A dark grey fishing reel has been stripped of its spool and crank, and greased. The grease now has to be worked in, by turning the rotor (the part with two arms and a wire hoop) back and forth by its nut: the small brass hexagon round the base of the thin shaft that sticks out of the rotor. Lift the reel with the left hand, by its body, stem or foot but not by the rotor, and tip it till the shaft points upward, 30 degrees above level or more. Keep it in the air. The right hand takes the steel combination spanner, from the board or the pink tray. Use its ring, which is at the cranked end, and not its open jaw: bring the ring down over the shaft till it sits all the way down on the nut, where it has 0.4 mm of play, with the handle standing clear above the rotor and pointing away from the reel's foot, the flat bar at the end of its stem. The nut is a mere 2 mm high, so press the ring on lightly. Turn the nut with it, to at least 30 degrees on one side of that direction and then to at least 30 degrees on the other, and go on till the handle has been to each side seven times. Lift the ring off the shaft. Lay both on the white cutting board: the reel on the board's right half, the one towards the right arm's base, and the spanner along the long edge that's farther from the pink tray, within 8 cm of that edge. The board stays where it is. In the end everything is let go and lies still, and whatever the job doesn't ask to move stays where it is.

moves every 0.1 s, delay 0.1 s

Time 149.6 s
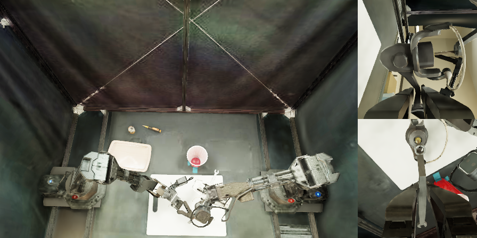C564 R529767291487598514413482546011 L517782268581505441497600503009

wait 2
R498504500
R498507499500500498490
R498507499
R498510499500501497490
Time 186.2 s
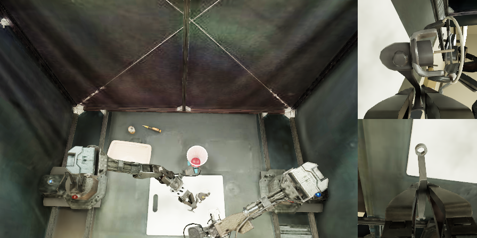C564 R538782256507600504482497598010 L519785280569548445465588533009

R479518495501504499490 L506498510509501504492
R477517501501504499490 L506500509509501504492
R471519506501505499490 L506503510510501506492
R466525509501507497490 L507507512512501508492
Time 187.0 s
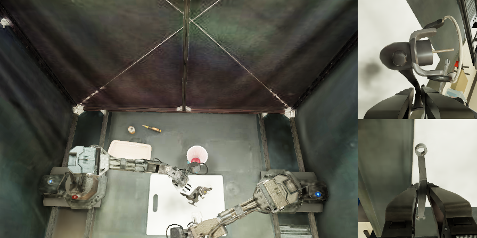C564 R522798255513599504492497600010 L520789287557570456451571550009

R476512518501505498490 L505510504509502506492
R483511514501503499490 L505513503511503507492
R486512510 L506518504514503511492
R490508508 L506522506517503513492
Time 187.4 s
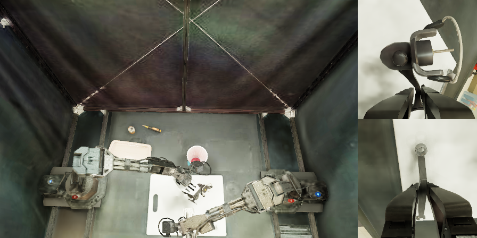C564 R515804260517599504498496600010 L521793291547581464444559558009

R493502506 L506522506518504513492
R494498507 L505514503512503508492
R495498506 L505513501511503507492
R495498506 L506512501510502507492
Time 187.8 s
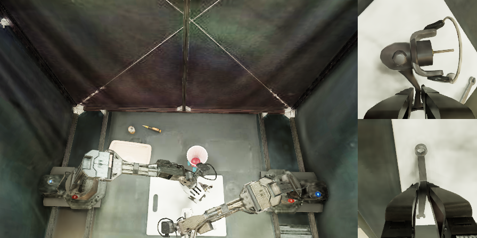C564 R515806260517599504498496600010 L521800293532592477438539568009

R495498506 L505513499510502507492
R496499506 L504509497508503505492
R497498504 L505507497506502502492
R499498501 L505507497504501501492
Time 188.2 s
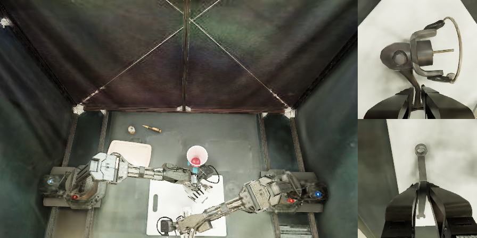C564 R513806261516599505498496600010 L521804294523596486436526572009

L505507497
L505507497502501500492
L505507496
L505504496
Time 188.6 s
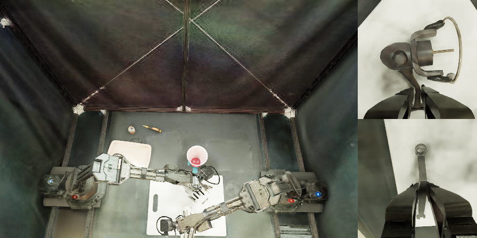C564 R513806262516599505498496600010 L521807295521597488436523573009

L506501495
L505502495
L505502495
L504502495
L504501495
L503501496
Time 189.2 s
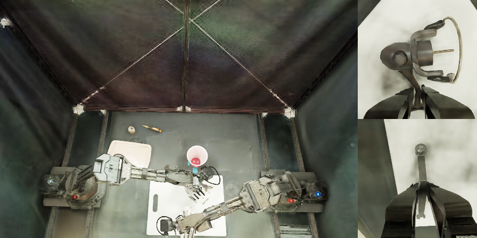C564 R513806262516599505498496600010 L521808295521597488436523573009

L502501496
L501501497
L500501499
hold
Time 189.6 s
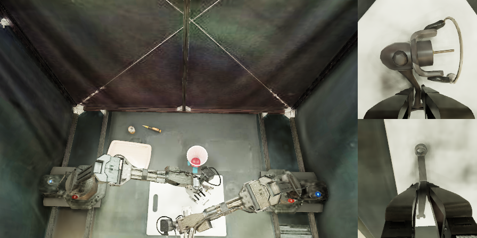C564 R513806262516599505498496600010 L522808294522597489436523574009

hold
hold
R500501500 L500499499501500501519
R500503500 L499500500501500501519
L499498500501500500514
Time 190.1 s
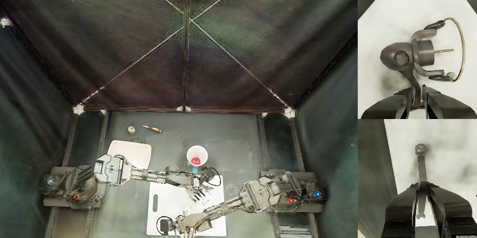C564 R513806262516599505498496600010 L522808293521597489436522574018

L500496503
R500501500500501499520 L499492504
R500501500500501499520 L498487504
R500500500500500499515 L495474505
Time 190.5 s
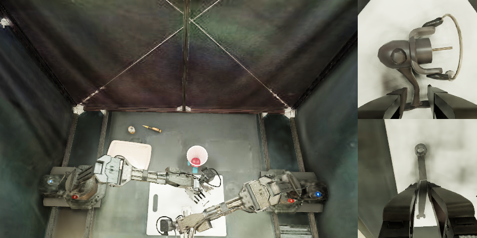C564 R513806261516599505498496600021 L522808293521597489436522574026

R500500500 L492461507
R499496500 L492454508
R499492500 L491455508
R498483500 L494469507
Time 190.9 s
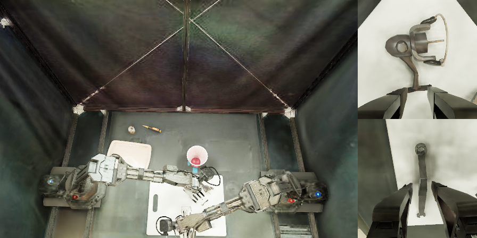C564 R513805261516599505498496600029 L519799293520597489437521575026

R497478500 L498480507
R495474500 L500488507
R496480500 L501489508
R497482500 L501488507
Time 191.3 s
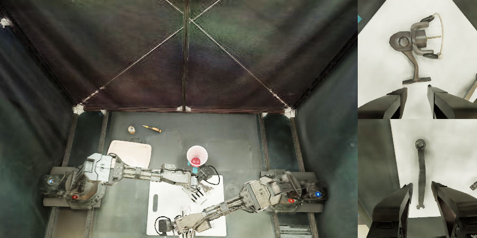C564 R512799261517598505498495600029 L518795293520597489437521575026

R497484500 L501489507
R497483500 L501492506
R497485500 L501495503
R497486501 L501497501
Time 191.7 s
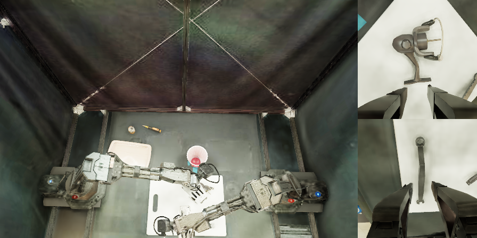C564 R511795261517598505498495600029 L518793295521597490436522574026

R498486501
R498486501 L501498500
R498488501
R498491501
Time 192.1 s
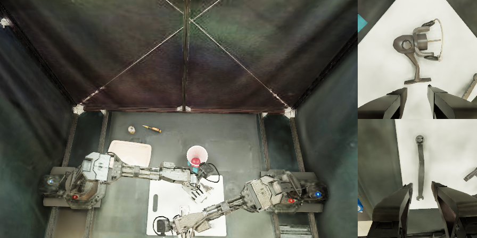C564 R511792261518598505497495600029 L518793295521597490436522574026

R498493501
R498494501
R499495501
R498495501
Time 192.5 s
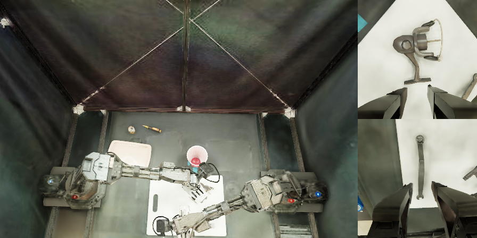C564 R511792261517598505497495600029 L518792295521597490436522574026

R499496501
R499497501
R500498501
hold
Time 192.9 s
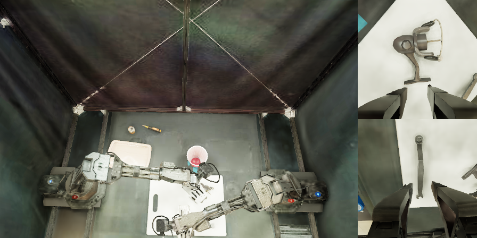C564 R511791261517598505498496600029 L518792295521597490436522574026

hold
hold
hold
hold
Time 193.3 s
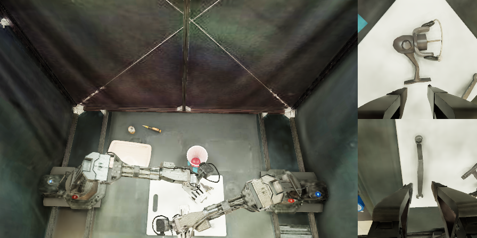C564 R511790261516599505498496600029 L518792295521597490436522574026

hold
hold
hold
hold
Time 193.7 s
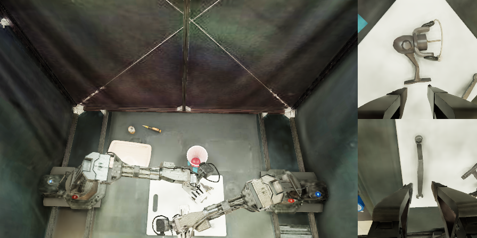C564 R510790261516599505498496600029 L518792295521597490436522574026

hold
hold
hold
hold
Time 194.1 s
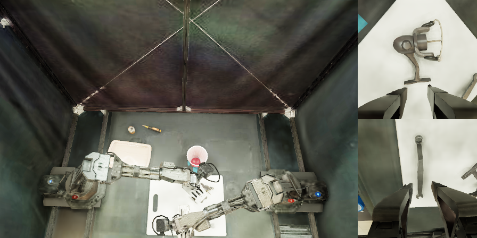C564 R511790261517599505498496600029 L519792295521597490436522574026

done
